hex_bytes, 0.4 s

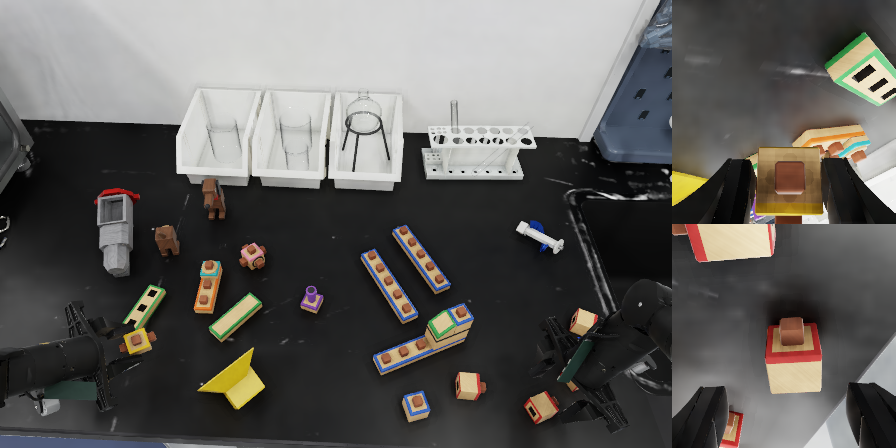R 320 705 274, -27 96 -7, 35 3 -94, 55. L -323 702 346, 43 71 55, -45 -36 82, 31. Camera 766, 0 76 65, 100 0 0

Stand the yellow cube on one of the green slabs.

8008008008008008006F480F911801790897BA3FFF
